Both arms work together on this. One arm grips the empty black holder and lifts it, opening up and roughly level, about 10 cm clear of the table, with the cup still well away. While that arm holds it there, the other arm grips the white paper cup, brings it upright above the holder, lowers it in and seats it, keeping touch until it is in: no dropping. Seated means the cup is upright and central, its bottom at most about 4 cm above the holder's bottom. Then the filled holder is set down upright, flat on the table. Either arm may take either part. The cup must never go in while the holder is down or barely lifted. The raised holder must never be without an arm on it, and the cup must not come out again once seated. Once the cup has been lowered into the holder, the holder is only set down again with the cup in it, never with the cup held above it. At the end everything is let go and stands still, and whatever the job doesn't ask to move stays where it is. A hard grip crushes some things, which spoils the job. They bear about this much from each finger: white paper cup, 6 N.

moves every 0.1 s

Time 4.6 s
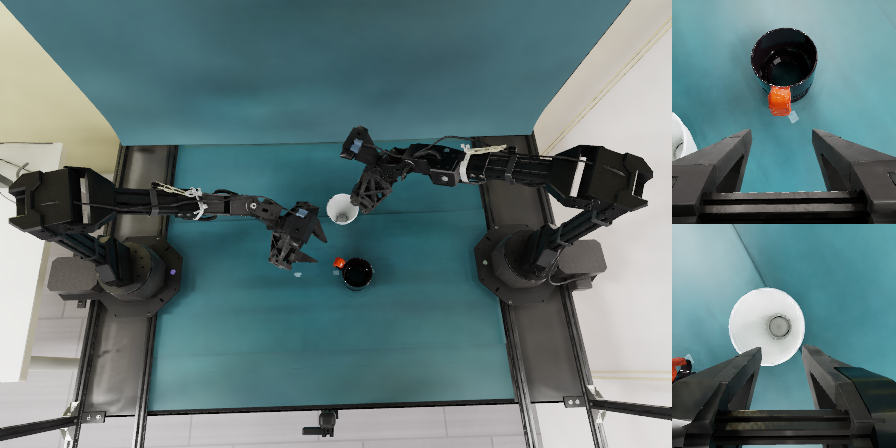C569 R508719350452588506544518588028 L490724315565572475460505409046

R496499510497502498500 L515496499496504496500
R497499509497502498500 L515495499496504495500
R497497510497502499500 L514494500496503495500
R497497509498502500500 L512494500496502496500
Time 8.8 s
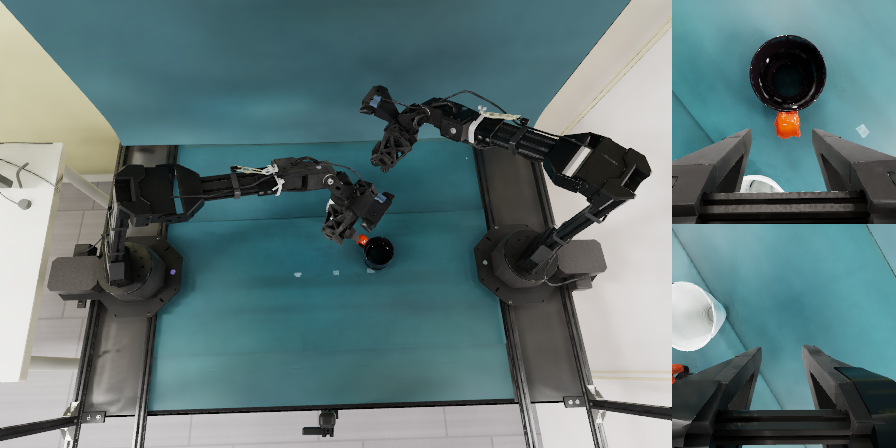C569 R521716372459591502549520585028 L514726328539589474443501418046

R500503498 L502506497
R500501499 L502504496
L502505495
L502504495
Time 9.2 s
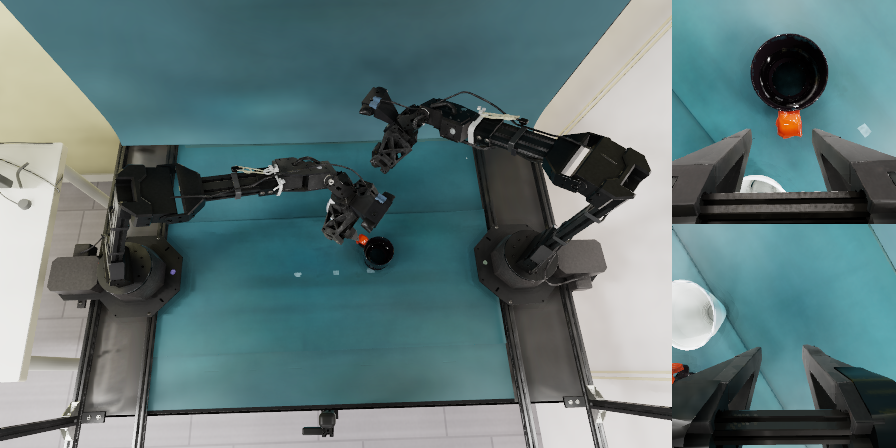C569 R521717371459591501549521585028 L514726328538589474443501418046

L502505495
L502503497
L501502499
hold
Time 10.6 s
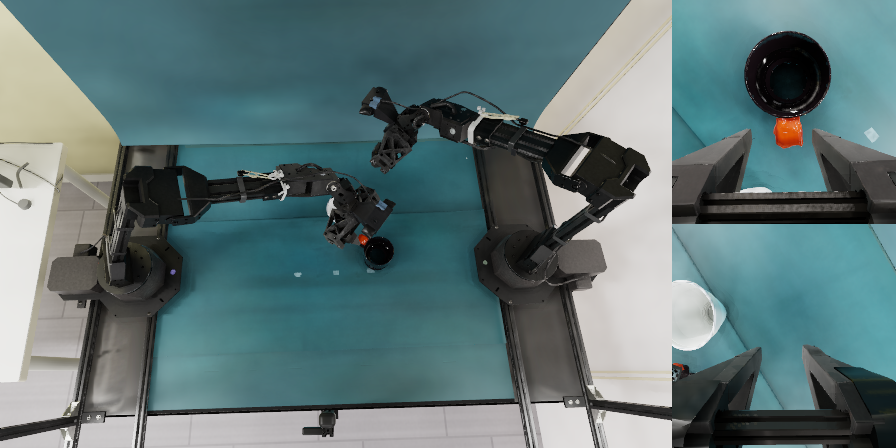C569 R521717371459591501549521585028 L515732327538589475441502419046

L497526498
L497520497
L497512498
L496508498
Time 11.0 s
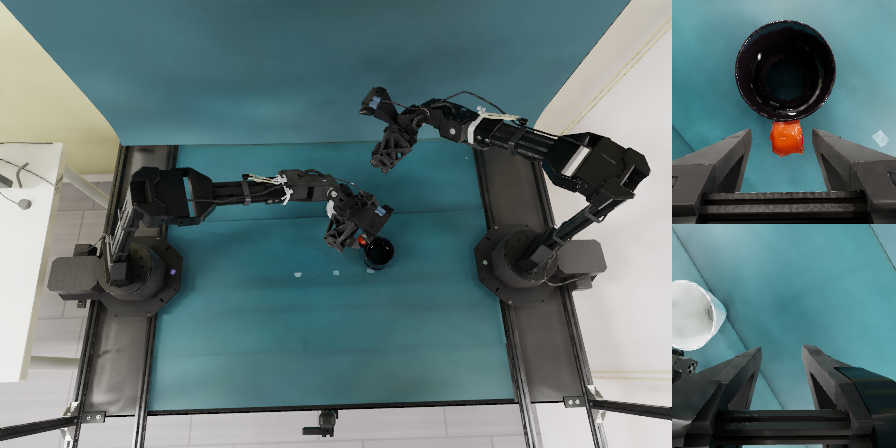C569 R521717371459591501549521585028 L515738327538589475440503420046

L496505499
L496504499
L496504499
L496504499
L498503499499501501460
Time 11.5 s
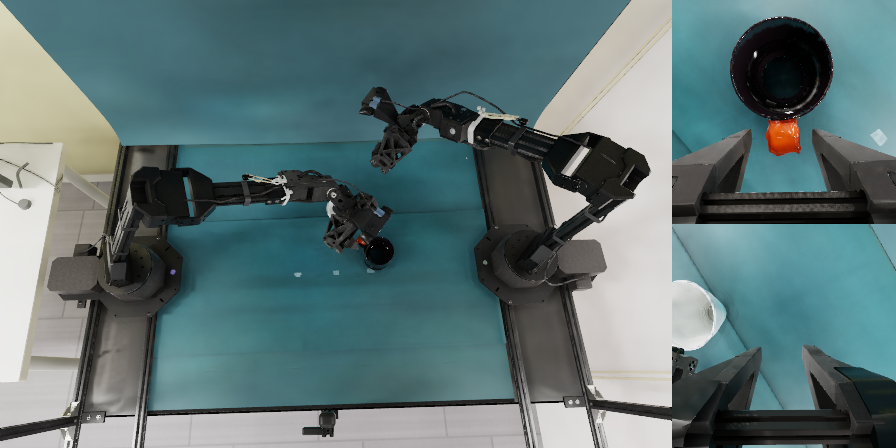C569 R521717371459591501549521585028 L515739327538589474440502420038

L499501500499500501460
L499501501500500501469
L500500501500500500480
L500500501500500500480
L500500501500499500480
L497493495
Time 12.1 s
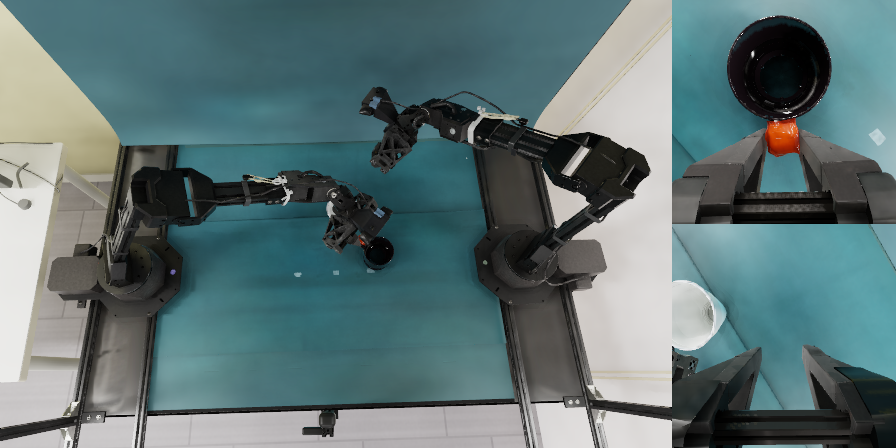C569 R521717371459591501549521585028 L514739326537589474440501420021

L494486491
L486483479
L481480468
L487482473
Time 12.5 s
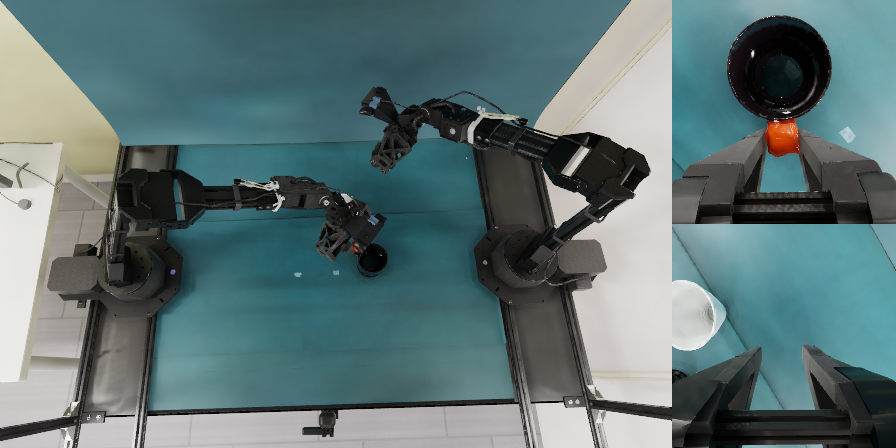C569 R521717371459591501549521585028 L510737320536590473440500420021

L486485472
L483487471
L487489479
L486490474500499498490
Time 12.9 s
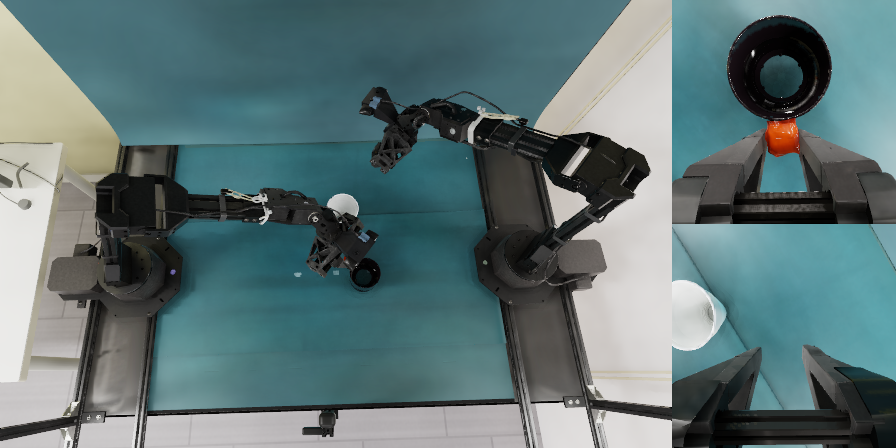C569 R521717371459591501549521585028 L505735311536589474440500420021

L482492470
L486492476
L485495473
L483496473501499498490
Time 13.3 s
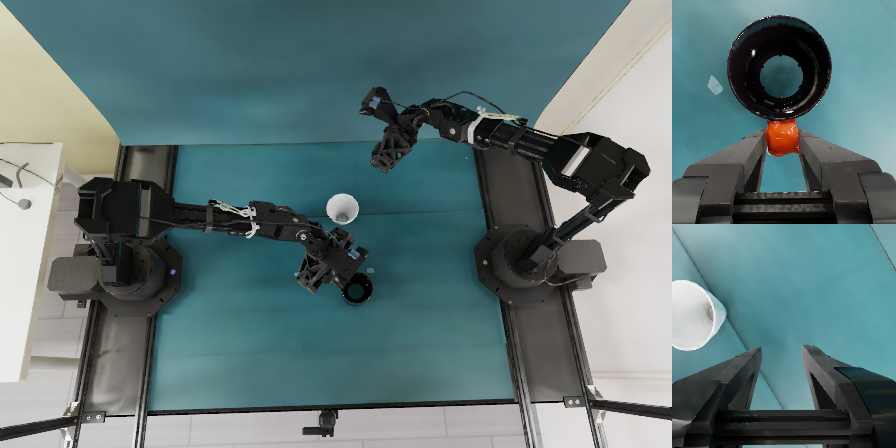C569 R521717371459591501549521585028 L499735302536589474441500419021

L486497478
L488498478
L488500482
L489501483
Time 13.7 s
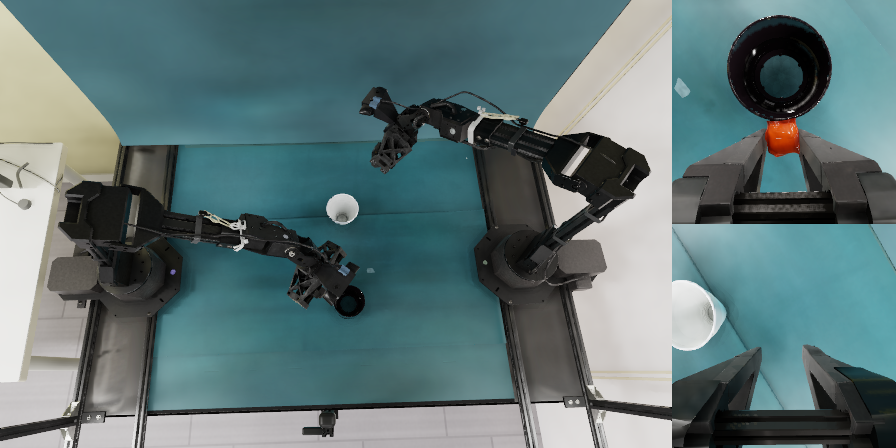C569 R521717371459591501549521585028 L495736294537589474441501419021

L491500485500499499490
L494499488
L495500491
L496501493
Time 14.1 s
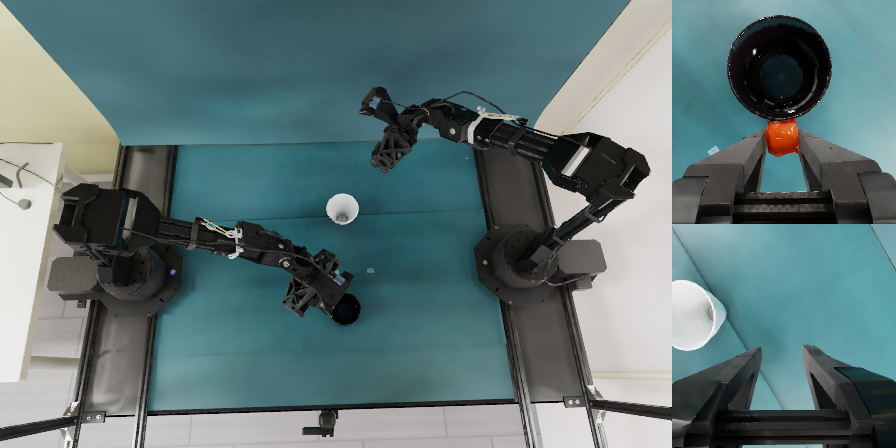C569 R521717371459591501549521585028 L493737290537589475442501419021

L497502494
L497502494
L497503494
L498501495
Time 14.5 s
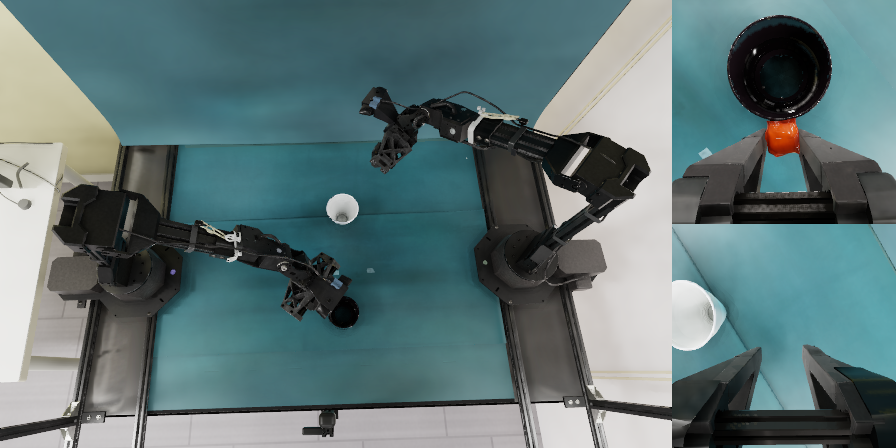C569 R521717371459591501549521585028 L492739289538589475442501419021

L499499497
L499499498
L499499498
L499499498500500499516
L499499498500500499516
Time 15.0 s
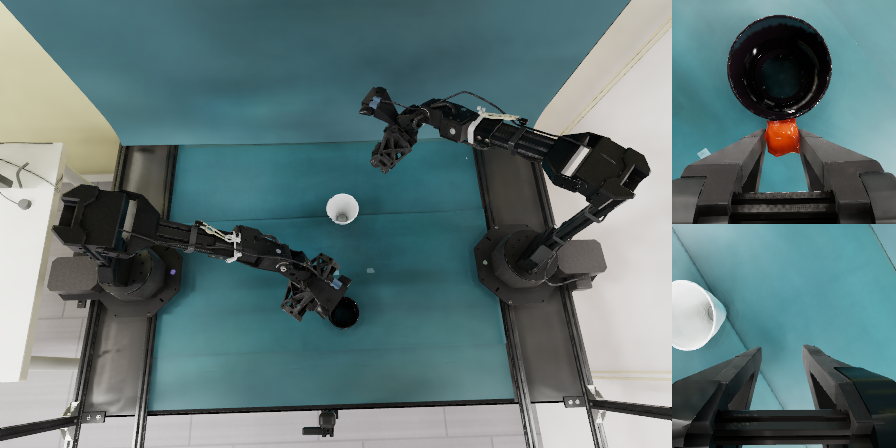C569 R521717371459591501549521585028 L492739289538589475442501418028

L499499498500500500513
hold
L500498500
L500498501
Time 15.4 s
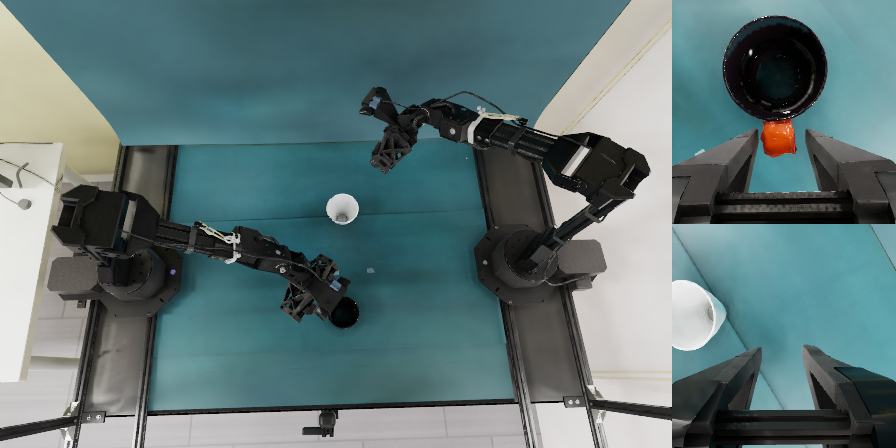C569 R521717371459591501549521585028 L492739288538589475442502419035

hold
L500500500498500497500
L500499500496500494500
L501499501493500490500
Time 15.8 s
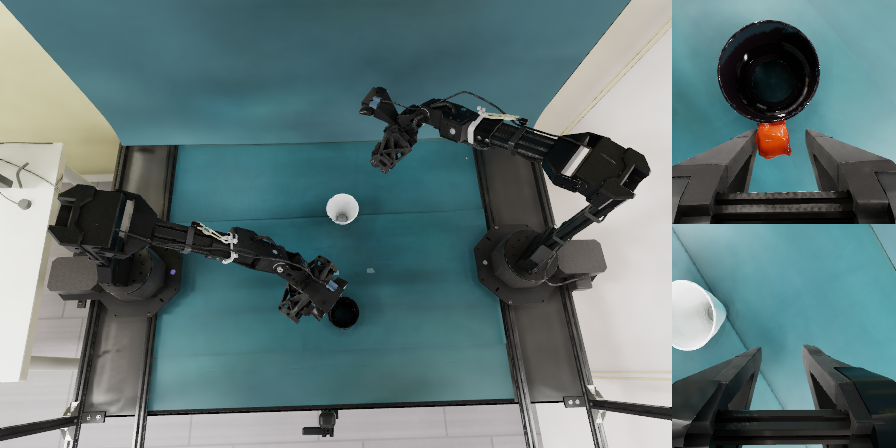C569 R521717371459591501549521585028 L492739287542586471440502420035

L502499503490498488500
L502500506489497488500
L502500506488496488500
L502499505487495488500
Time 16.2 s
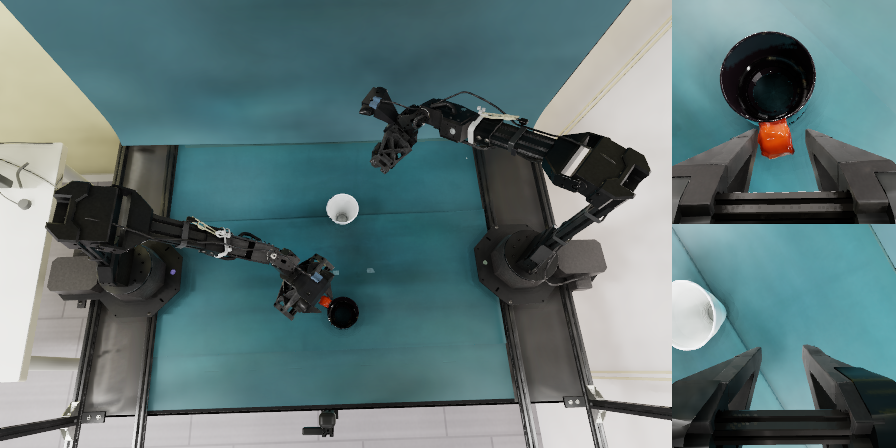C569 R521717371459591501549521585028 L492738287555575462439505421035

L501500504487495488500
L501501504490496493500
L501503504494496498500
L499506503497498501500
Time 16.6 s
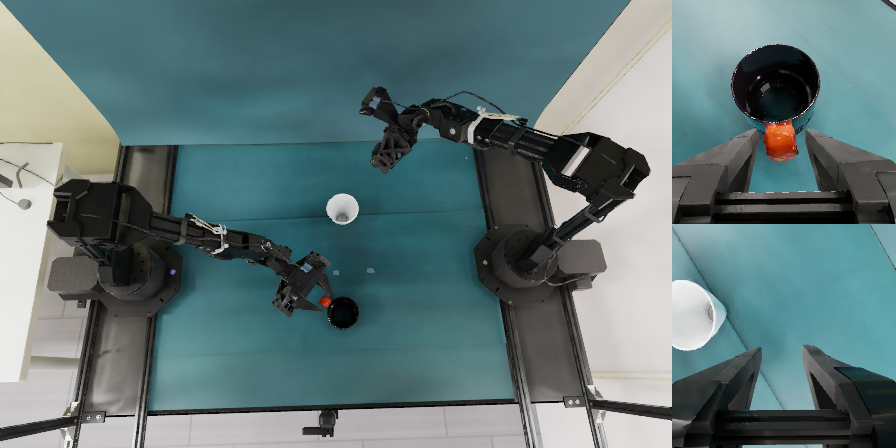C569 R521717371459591501549521585028 L493737287563565458442504419035

L498507502
L498507503
L498507503
L499506502
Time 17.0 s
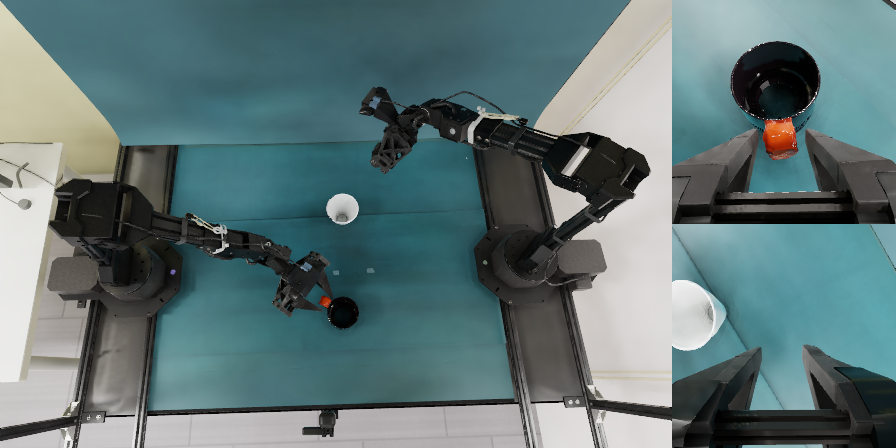C569 R521717371459591501549521585028 L492738287563565457442502419035

L499504502
L499502500
hold
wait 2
L499499501500496501500
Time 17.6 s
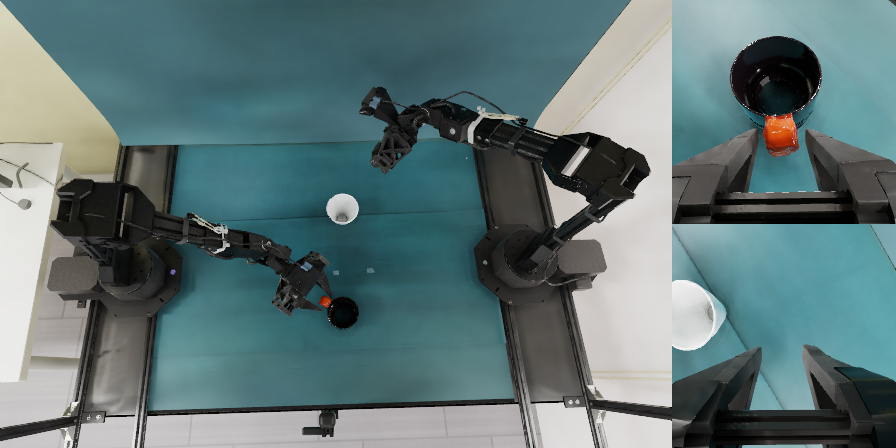C569 R521717371459591501549521585028 L492739288562566458443502418035

L499496502500493500500
L500495501500494500500
L501493497
L501493496500500498464
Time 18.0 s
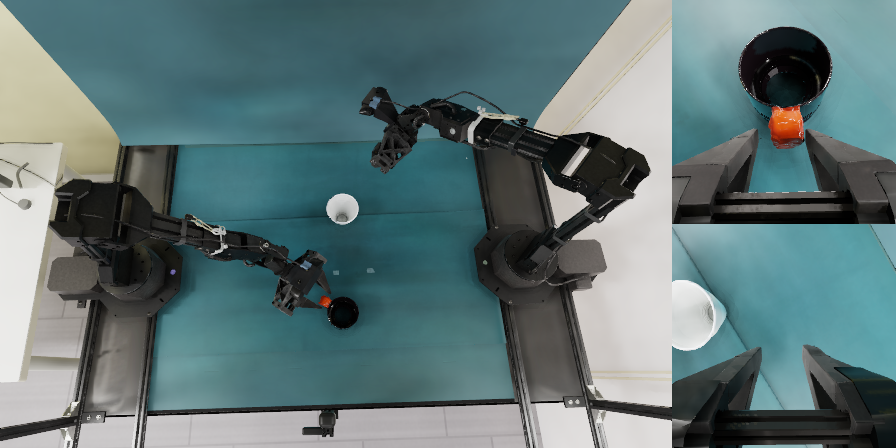C569 R521717371459591501549521585028 L492739289564567462448501415028

L501493496500500498464
L501493497500500498479
L500493496500501499481
L500495497500501499481
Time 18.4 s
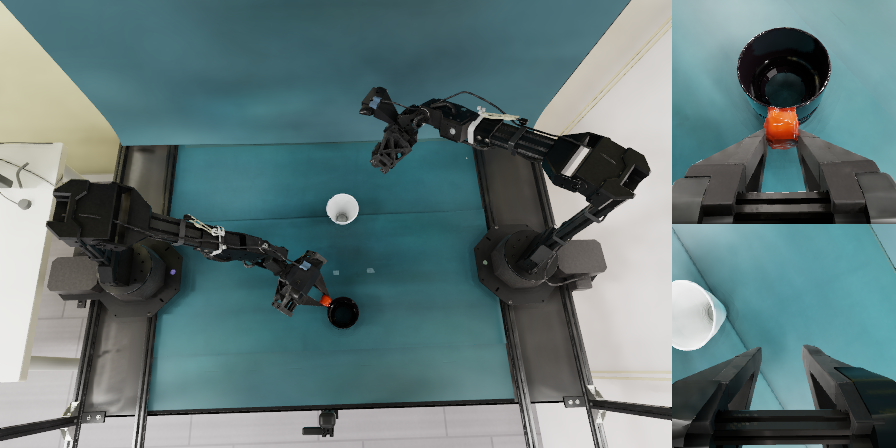C569 R521717371459591501549521585028 L492738289564566462448502415019

L501496498500500499481
L499486501
L496477503
L491469510
